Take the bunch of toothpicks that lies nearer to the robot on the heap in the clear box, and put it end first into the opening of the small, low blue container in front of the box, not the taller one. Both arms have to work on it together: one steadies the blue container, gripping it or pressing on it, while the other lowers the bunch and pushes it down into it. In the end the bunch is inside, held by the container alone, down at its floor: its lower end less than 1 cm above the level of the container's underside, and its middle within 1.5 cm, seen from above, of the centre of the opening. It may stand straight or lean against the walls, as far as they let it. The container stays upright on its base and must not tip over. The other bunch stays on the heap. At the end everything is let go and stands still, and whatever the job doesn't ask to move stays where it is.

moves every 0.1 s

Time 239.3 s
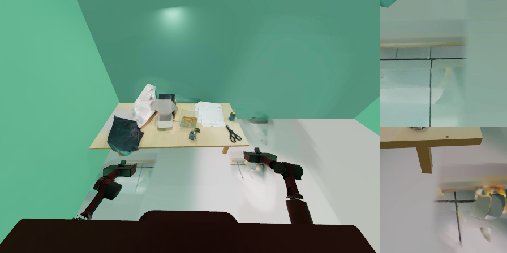C543 R617689386501565576600499499092e619655252 L402705367500568574600500500092e397658235 E500543

L502501501499501500500e500500503 B500500501
R500504498 L505501505498504502500e499500509
R501504498 L514502510496507504500e499499519
R500502498 L523502515494511505500e500498530
R500502498 L530501518492515506500e500497538
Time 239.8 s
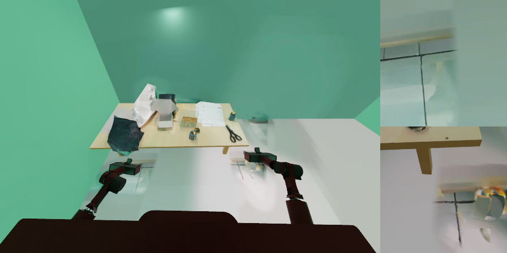C543 R617688386501565576600499499092e619655252 L412707370506574567599505486092e397657244 E500543

R500503499 L536499519490518507500e501494545
R500503499 L539496518489522508500e501491550
R500502498 L540492516489526508500e501487553
R500502498 L540488512490528509500e501483554
R500503499 L538482509490530510500e501479554
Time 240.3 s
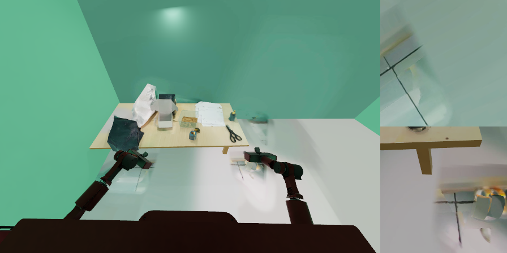C543 R617688386501565576600499499092e619655252 L434705377520588543579511440092e398650270 E500543

R500503499 L532478505490531510500e502475555
R500503498 L526474502490531509500e502472552
R500502498 L520472499491531509500e502470548
R501502499 L513471497492530509500e501470543
R500503499 L507471496493527508500e501471538
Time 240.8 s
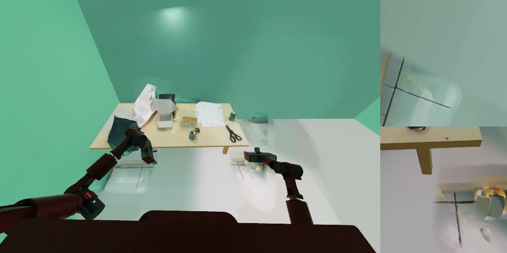C543 R617688386501565576600499499092e619655253 L447692375521597513531506405092e400636295 E500543

R500503498 L503472496493523506500e501473531
R500502498 L500476496494518505500e501477525
R500502499 L498482498497513504500e500483517
R500503499 L497489499499508503500e499490509
R500503498 L497496501e499496504
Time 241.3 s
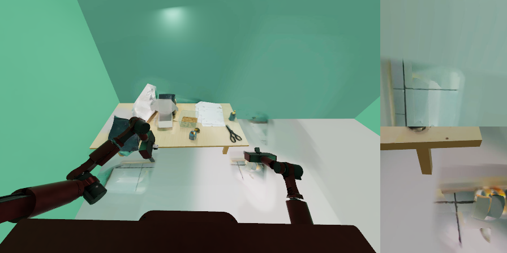C543 R617688386501565576600499499092e619655252 L449683373516599500505499400092e401627305 E500543

R500502498 L497499502
R500502499 L497500501
R500503499 L496500501
R500503498 L496500501
R500503498 L497500501
R500502499 L497500501
R500502499 L497499502
R500503499 L497500502
R500503498 L498500501
R500502498 L498500500
R500502498
R500503499 L498500501
R500503499 L498500501
R500502499 L498500501
R501502498 L498500501
R500503498 L498500501
R500503499 L498500501
R500502499
R500502498
R491505498499498500500e499500500
R464510499499491501500e494501501
R429516497498483502500e487502502
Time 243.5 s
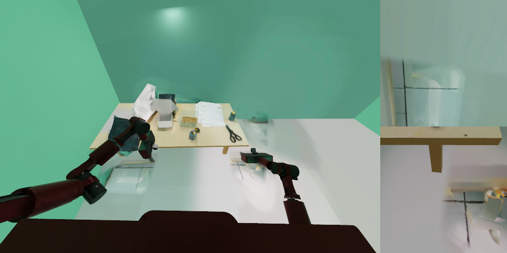C543 R606691386494565575600500508092e617655253 L448683373516599500505499400092e401627305 E500543

R398520491498476503500e481502504
R375519482499471503500e477502504
R361517470500468504500e473502505
R355513459501465505500e471501506
R357509448502465505500e471500506
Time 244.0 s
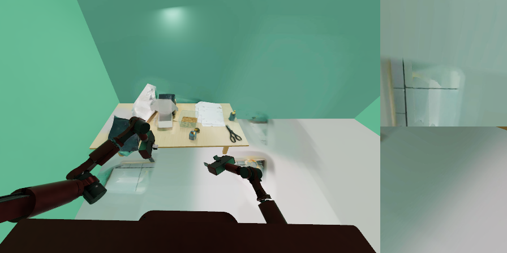C543 R536699372450563559579505562092e604656255 L448683373516599500505499400092e401627305 E500543

R366505439503467505500e471499506
R381502434504469505500e472498505
R398500435505472504500e475498504
R417499439505476503500e478497504
R436499448504481503500e482497503
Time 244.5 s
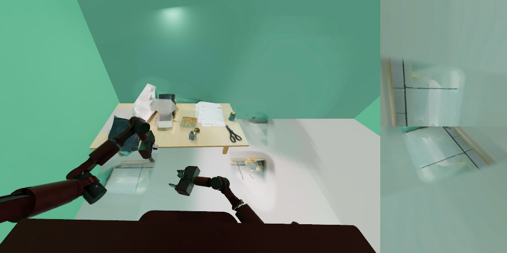C543 R481698339422554531537501593092e591655257 L448683373516599500505499400092e401627305 E500543

R456500461503487502500e487498502
R476501477501492501500e492499501
R491502490500497500500e497499501
R499502497
R501503498
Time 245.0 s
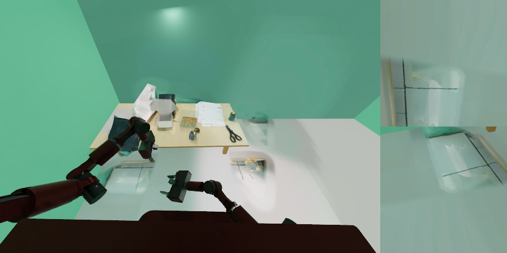C543 R471698331418552524529500596092e588654258 L448683373516599500505499400092e401627306 E500543

R501503499
R501502499
R501502498
R501502498
R501503498
R501503498
R501502499
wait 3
B505499499
B509497498
B514496497
B517495497
B518494496
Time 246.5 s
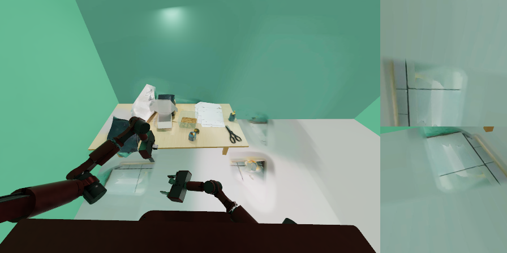C543 R467699335418552525529500596092e583655261 L444684377516599500504499400092e396628310 E500543

B519494496
B519494496
B519494495
B519494495
B518494495
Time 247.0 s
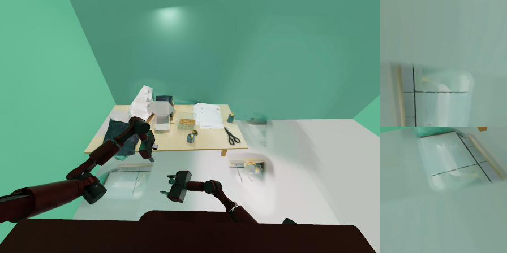C542 R461697336419552526530500595092e577653261 L439682379516599500503499400092e390626311 E500543

B518494495
B518494496
B519494496
B519494496
B519494495
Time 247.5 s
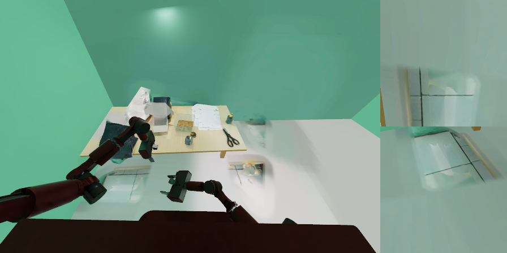C543 R463699335419552526530500595092e579656260 L441684377516599500503499400092e392628310 E500543

B519494495
B518494495
B518494495
B518494496
B518493496
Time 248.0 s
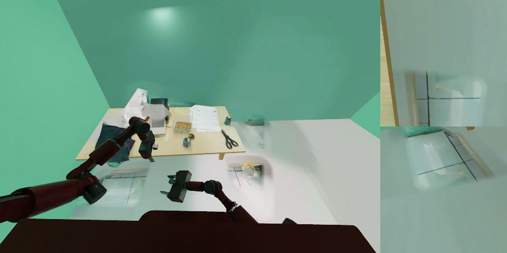C543 R463697336418552525529500596092e579653261 L440682378516599500504499400092e392626310 E500543

B519493496
B519493495
B519494495
B519494495
B519494496
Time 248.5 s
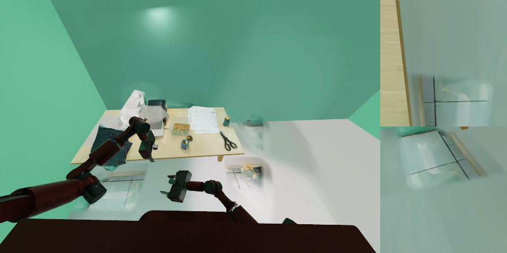C543 R467702333418552523527500596092e585658262 L443687375516599500506499400092e397631306 E500543

B518494496
B518494495
B518494495
B518494496
B519494496
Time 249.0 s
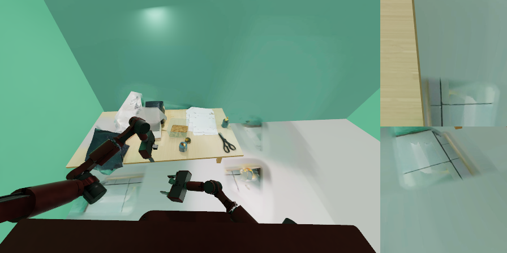C543 R463698337419552526531500595092e578654261 L441683379516599500502499400092e392627313 E500543

B519494495
B519494495
B519494495
B519494496
B518494496
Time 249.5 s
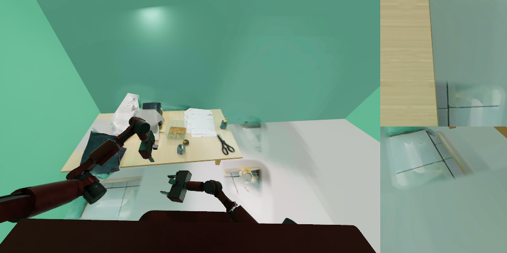C544 R464700333418552525529500596092e581657259 L441685375516599500504499400092e394629307 E500543

B518494496
B518494496
B519494495
B519494495
B519494495
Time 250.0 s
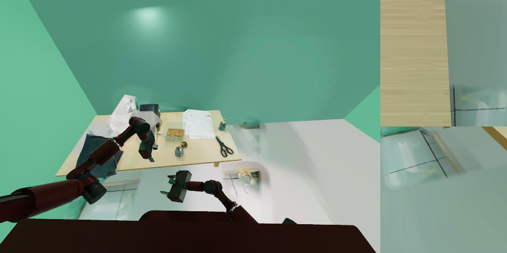C543 R467699334418552525529500596092e583655261 L444684376516599500504499400092e396628309 E500543

B519494495
B518494496
B518494496
B518494496
B519494495
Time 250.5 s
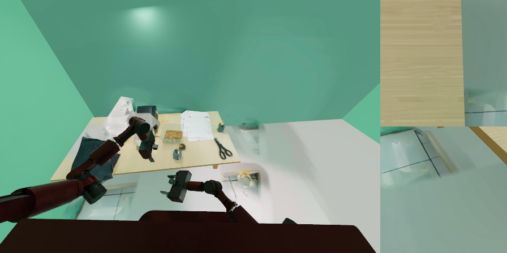C543 R466698336419552526530500595092e581654260 L443683378516599500502499400092e394627311 E500543

B519494495
B519494495
B519494495
B519494496
B519494496
